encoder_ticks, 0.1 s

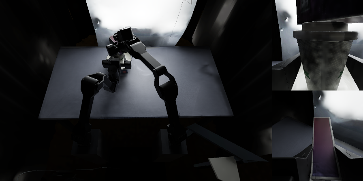R joints 31 125 114 -22 -3 -1, 529 78 221, 69 48 -54, 56 -83 -2, 27. L joints -23 133 59 80 -19 1, 534 84 115, 99 -6 10, -7 -100 2, 73. Camera -182 -18 906, 49 -2 -87, -1 -100 2
2400,3465,3342,1797,2010,2041,27,1786,3566,2724,2959,1828,2060,73

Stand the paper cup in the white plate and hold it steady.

2400,3465,3328,1809,2010,2041,18,1786,3567,2724,2959,1828,2060,72
